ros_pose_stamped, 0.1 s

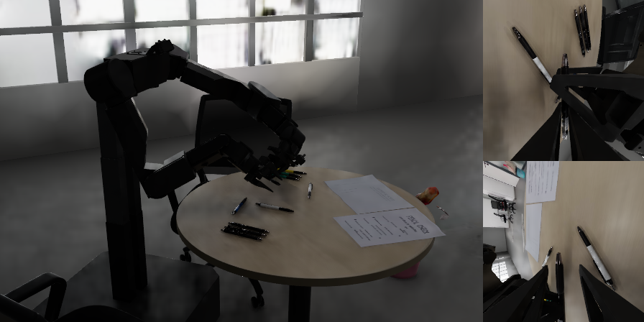R 509 -14 88, 68 30 -67, -45 -55 -70, 48. L 480 20 100, -33 -63 -70, -44 -56 70, 10. Camera 993 -1665 797, -32 88 -34, 94 34 0
right_pose: {position: {x: 0.5092, y: -0.0142, z: 0.0876}, orientation: {x: -0.837, y: 0.366, z: -0.274, w: 0.301}}
right_gripper: {position: 0.0477}
left_pose: {position: {x: 0.4798, y: 0.0198, z: 0.0996}, orientation: {x: 0.880, y: -0.279, z: -0.068, w: 0.378}}
left_gripper: {position: 0.0096}

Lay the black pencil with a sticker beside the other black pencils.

right_pose: {position: {x: 0.5092, y: -0.0143, z: 0.0872}, orientation: {x: -0.837, y: 0.366, z: -0.274, w: 0.302}}
right_gripper: {position: 0.0054}
left_pose: {position: {x: 0.4803, y: 0.0205, z: 0.0991}, orientation: {x: 0.880, y: -0.281, z: -0.066, w: 0.378}}
left_gripper: {position: 0.0042}
